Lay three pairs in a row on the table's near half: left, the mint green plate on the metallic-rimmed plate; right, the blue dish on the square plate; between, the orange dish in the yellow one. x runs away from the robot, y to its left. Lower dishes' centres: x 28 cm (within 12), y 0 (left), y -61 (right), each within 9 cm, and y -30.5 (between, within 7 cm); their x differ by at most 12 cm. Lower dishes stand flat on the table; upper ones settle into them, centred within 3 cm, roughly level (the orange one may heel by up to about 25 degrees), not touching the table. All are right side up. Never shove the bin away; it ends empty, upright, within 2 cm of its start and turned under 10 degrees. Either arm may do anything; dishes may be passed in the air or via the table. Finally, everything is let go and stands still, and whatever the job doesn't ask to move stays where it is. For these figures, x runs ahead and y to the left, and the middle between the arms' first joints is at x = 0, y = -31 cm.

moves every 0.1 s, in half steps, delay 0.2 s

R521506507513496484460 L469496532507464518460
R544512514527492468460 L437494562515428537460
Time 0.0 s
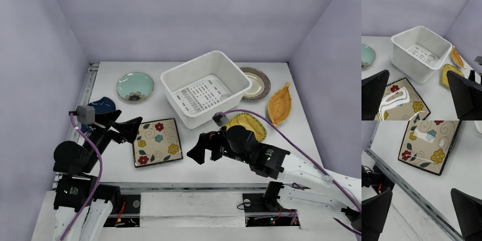C560 R517668319428548549569553549094 L462629333545487588582466453095

R572520520542482446460 L487514577512430564460
R593520526554474434484 L532530583509438582484
R612518532565462419489 L569574573495446613489
R624516535571452409500 L578602561489450634500
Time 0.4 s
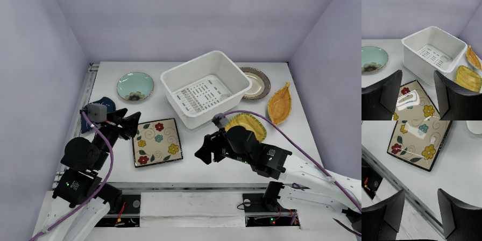C560 R524672320433555550572534560043 L468634339535494593592486464043

R631530529571436400500 L545610528482456649500
R634540522567420394500 L515602500481464653500
R634540522563412392500 L485586454474478643500
R634544522556406389500 L462576425466486636500
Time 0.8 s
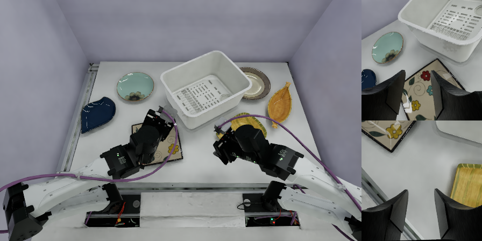C560 R542677324446565553559485579041 L487659345518529594581550469041

R627542523549406395500 L448580393456498618500
R618538524542404401500 L438582374449504604500
R608538522530412413500 L421576373456506588500
R596538519520418422500 L416562382464508574500
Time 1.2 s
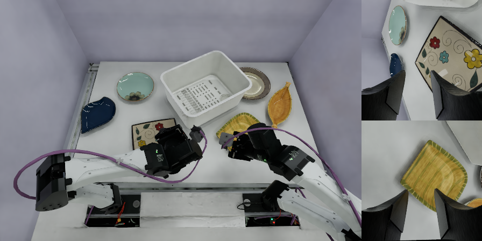C560 R563682329461575553512447584041 L489674331497552586538580453041

R579534514510436441500 L430536418479504550500
R561528509504452456500 L448518450489502532500
R533512505502466475500 L464500483497498518500
R513502505502478486500 L480486502503496508500
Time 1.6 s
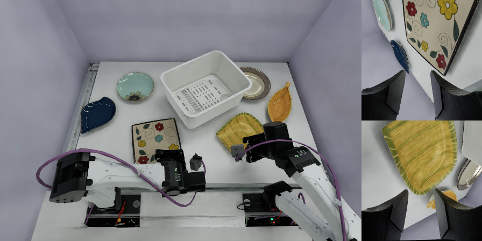C560 R579686333474582552474443578041 L483682316488561578512579440041

R501496503501484492500 L487484505505498504500
R501492503502492494500 L487486505505498504500
R501492503 L487486505505498504500
R499494502 L487486505505498504500
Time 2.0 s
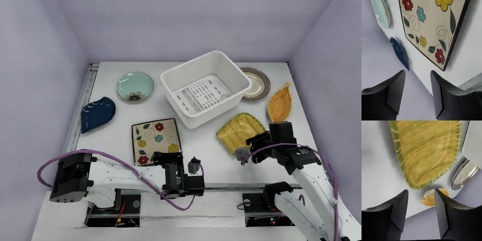C560 R581687334475583551464444575041 L482683315487562578511579439041

R500494500 L487486505505498504500
R502494501 L487486505505498504500
R502494501 L489486506505498504500
R502494501 L491486505505498504500
R500494500 L493488506
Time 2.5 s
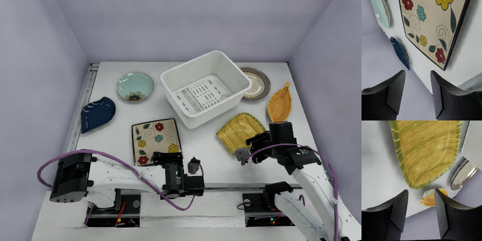C560 R581687334475583551464444574041 L481682315486561578509579439041

R500494500 L498488506
R502494501 L499490506
R502494501 L499490506
R500494500 L501490507
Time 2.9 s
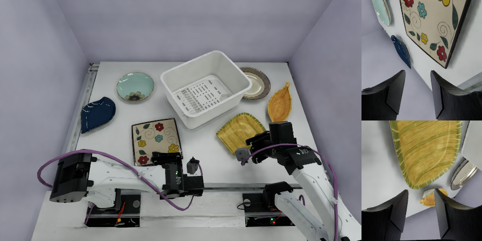C560 R581687334475583551464444574041 L480682315485561578509579439041

R500494500 L501490507
R500494500 L502490505
R502494501 L501490507
R502494501 L499490506
R502494501 L502490505
R500494500 L501490507
R500494500 L505502509505500493500
R502494501 L511516511507504490500
R502494501 L511544511507504490500
R499494502 L509566508506504492500
R499494502 L510582507505502493500
R502494501 L515590506503500493500
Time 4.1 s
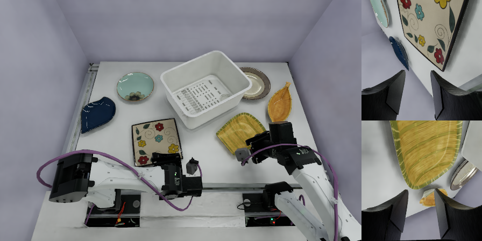C560 R581687334475583551463444574041 L480687315487561578511579440041

R502492501 L510594507
R501494503 L508590508503500497500
R501494503 L506572511504504500500
R499492502 L507556518505506504500
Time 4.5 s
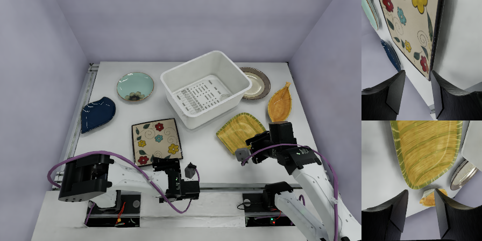C560 R581687334475583551463444574041 L479701315486561578510579440041

R501492503 L506526531506506501500
R501492503 L507504544509506499500
R501492503 L500498541505502498500
R499492502 L496502531502500496500
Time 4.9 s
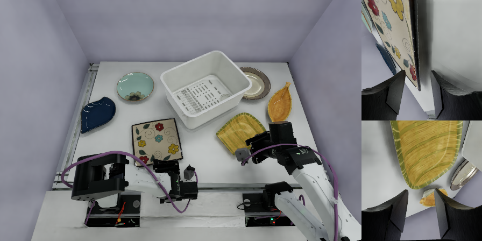C560 R581687334475583551463444574041 L478707318485559579507580441041

R501492503 L503500514
R501492503 L507500503499502497500
R501492503 L514498497499502497460
R501492503 L519496495497504497460
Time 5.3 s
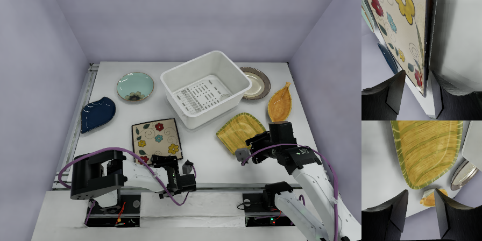C560 R581687334475583550463444574041 L476707322484559579509581442041

R499492502 L518498499500504496474
R499492502 L513500501499504497490
R499492502 L511500500499502497489
R499494502 L511500500499502497489
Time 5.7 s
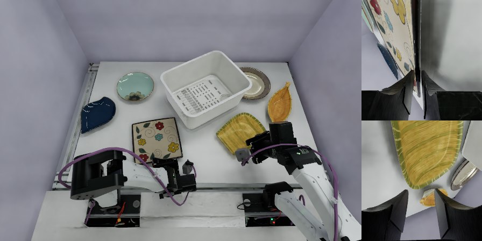C560 R582687334476583550463444574041 L477707321484559579509581442012

R499494502 L513500499
R499494502 L513500499
R499496502 L513500499
R499496502 L513500499
R499496502 L513500501
R499496502 L511500500
R499496502 L511500500
R499496502 L511500500
L511500500
L511500500
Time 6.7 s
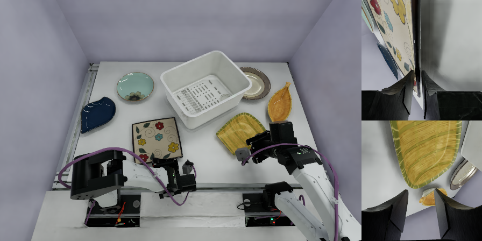C560 R582686334476583551463444574041 L477707321484559579509581442012

L511500500
L511500500
L507458509519502502490
L502416516539502506490
L496374540557496513490
L488338564575492523490
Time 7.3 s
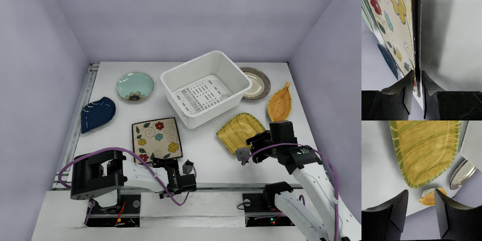C560 R582686334476583551463444574041 L477706321484558580510581442012

L474346593569480527490
L463366608556470528490
L460412600531466515490
L470444587514470502490
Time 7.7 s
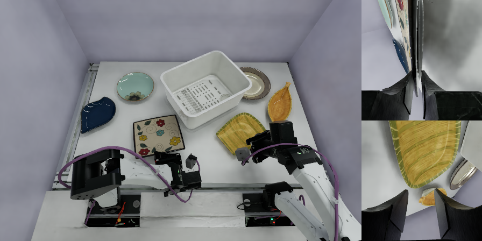C560 R582686334476583551463444574041 L478695329476547585513588455011

L479492550504482500490
L487534521497492497490
L498560499497498497490
L501574492499500497490
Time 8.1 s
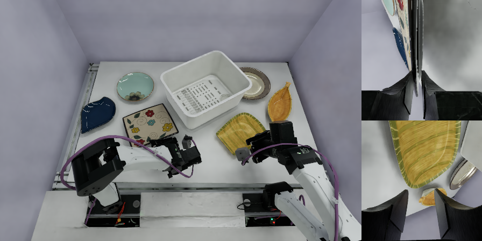C560 R582686334476583551463444574041 L474695337465551578522586454011

L499576487498500499490
L496584483492500499491
L490568483492500499491
L487552486491498501491
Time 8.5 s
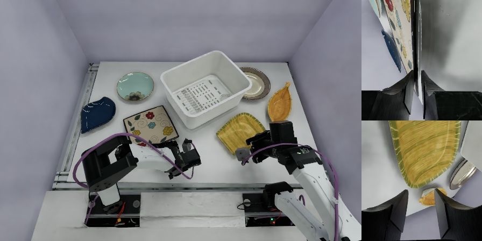C560 R582686334476583551463444574041 L474705336465553577521585451011

L490522493495500502514
L492504499498500504508
L487500501498500506515
L486494503498500506506
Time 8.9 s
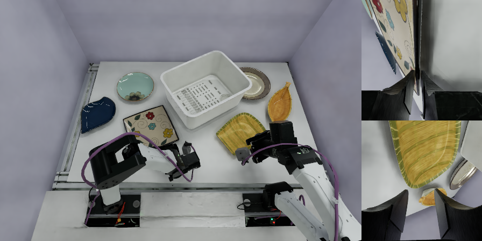C560 R582686334476583551463444574041 L474708336466554577521584451020

L487488495498498504514
L490482487500494500510
L495484472496492498507
L499490456494492498500
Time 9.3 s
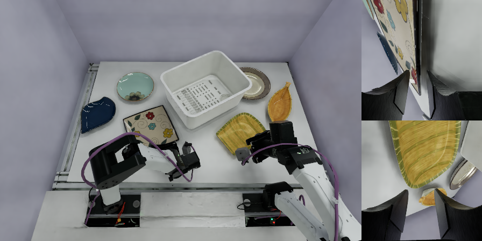C560 R582686334476583551463444574041 L474707336465553577519585451033

L495482441492496499500
L485474433492496499500
L432448424487502505500
L390420421485506509500
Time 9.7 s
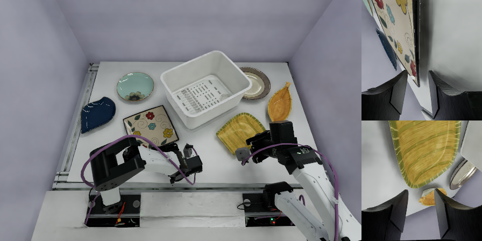C560 R582686334476583551463444574041 L475706329465555576519583448034

L377398448480520507500
L384390477475532507500
L425380538482534490500
L455372585490532478500
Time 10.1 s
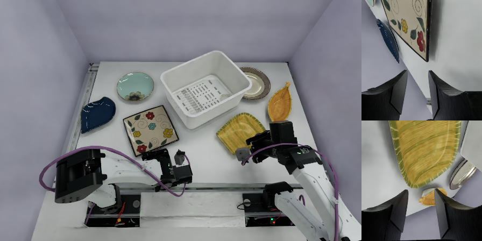C560 R582686334476583551463444574041 L464691321476561576521579443034

L458396604494514484500
L471414609498502490500
L494454576496506498500
L505486544496510500500
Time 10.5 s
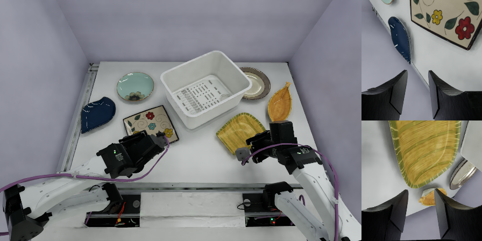C560 R582686334476583551463444574041 L451671334484564575533575443034

L513506516497512501500
L507510505500506500500
L506510502
L506510502
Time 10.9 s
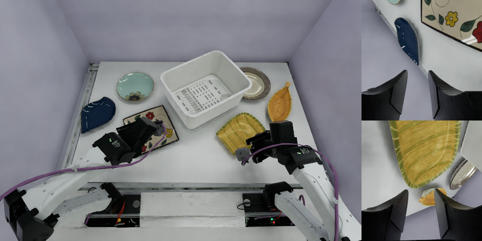C560 R582686334476583551463444574041 L451670338482566573529574440034

L504510502
L504510502
L504510502
L504510502
L504510502
L504510502
L501508503
L501506503
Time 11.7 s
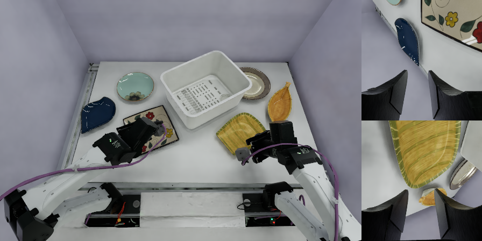C560 R582686334476583551463444574041 L451671338482566573529574440034

L503506503
L504506502
L504506502
L504506502
L502506501
L502506501
L502506501
L504506502
R502510512504502500500 L502506501
R502518525509506499500 L502506501
R501540529509504499500 L502504501
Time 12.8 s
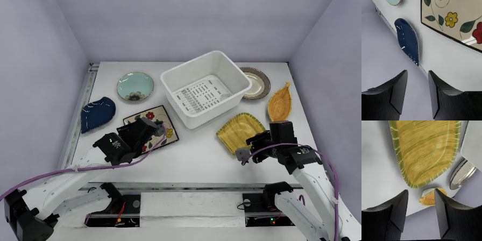C560 R582686334476583551463444574041 L451671338482566573529574440034

R500564526507504499500 L502504501
R496586514504502502500 L502504501
R493588512507500505500 L501504503
R493584506507500505500 L501504503
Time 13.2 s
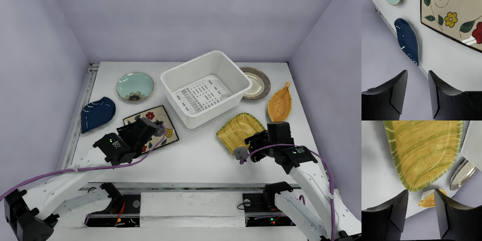C560 R582693337477582552463443574041 L451671338482566573529574440034

R494580504505500504500 L502504501
R496562509506504502500 L504504502
R497548516504506502500 L502504501
R490518535506506502500
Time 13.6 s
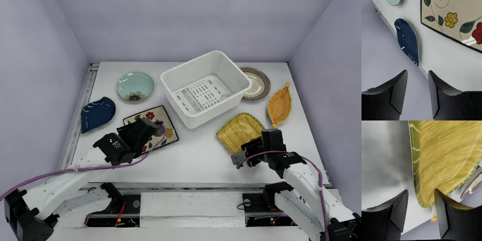C560 R582706336477583551463444574041 L451671339483566573530574440034

R484496548510504502500
R482492538507502503500 L502504501
R484496523503502503500 L504504502
R491508496496500505460 L504502502
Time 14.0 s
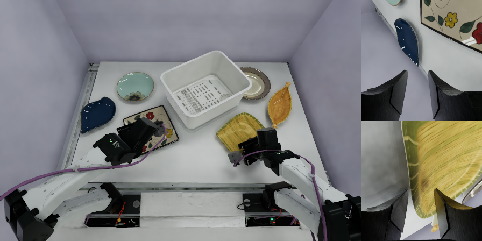C560 R580708341478583551463444574041 L451671338483566573530574440034

R495516476493498506460
R496510479496498505473
R504532460484500502491
R503544458480500500493
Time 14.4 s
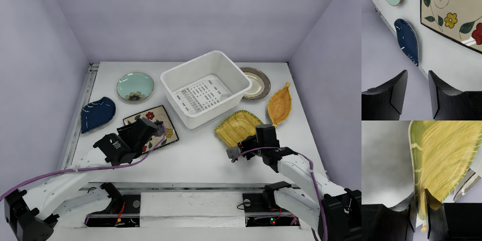C560 R579704345476578557464438569008 L451671339483566573530574440034

R503542462480500500493
R503542462480500500493
R505542463480500500493
R503542462480500500493
R503542462480500500493
R503542462480500500493
R503542462480500500493
R503542462480500500493
R503542462480500500493
R503542462480500500493
R503542462480500500493
R503542462480500500493
R503542462480500500493
R503542462480500500493
R502538464482500501493
R501536466485500500493
R501532468485500500493
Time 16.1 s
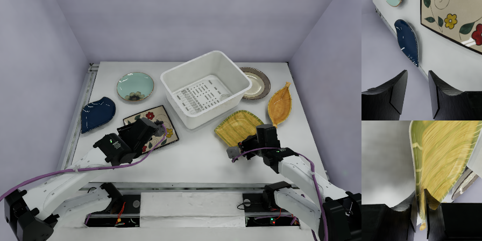C560 R579704344476578558464438569008 L451671339483566573530574440034

R503532468485500500493
R504530469483500499493
R504530469483500499493
R504530469483500499493
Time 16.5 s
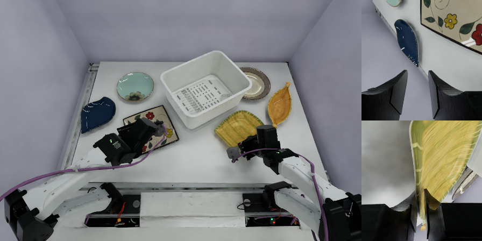C560 R579704344476578558465437569008 L451671339483566573530574440034

R502530470483498499493
R502530470484498497493
R502530470484498497493
R502530470483498499493
R504530469483500499493
R504530469484500497493
R502530470484498497493
R500500500500500500493
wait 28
R497472503507500505493 L481498494505480487500
R494442508513500510493 L463494491509460473500
R516422483513520505493 L438498487515434454500
R535402463512542498493 L417500485518412438500
R522382444513558501493 L400494490529396427500
R502368434516568504494 L390490497536386424500
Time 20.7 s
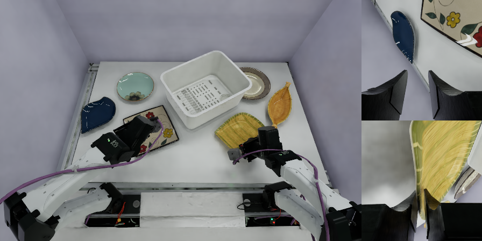C560 R580701338476579557469439573007 L444672338476566571552571453034

R448380432513562510494 L387488500543386429500
R407394437513558514494 L388486503546388437500
R365414449521554522494 L405482503543408451500
R339430460531554529494 L420480505537424464500
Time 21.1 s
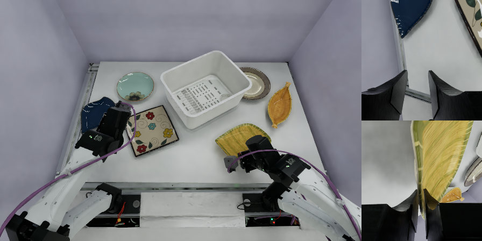C560 R571691321487585551474447581007 L424673336455567560584553504034

R313448479552554542494 L452484506526452479500
R289460495566550554494 L474488504518472488500
R289484511578542557494 L494488504513488495500
R288502519581534556494 L497486503510494498500
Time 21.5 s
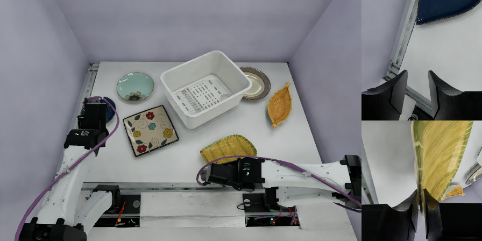C560 R551692309503583555478447582007 L413673335445567550584541536034

R316520524572522550494 L497486503509496499500
R338530525562514544494 L497486503509496499500
R391530527545508538494 L497486503509496499500
R432534521527504529494 L497486503509496499500
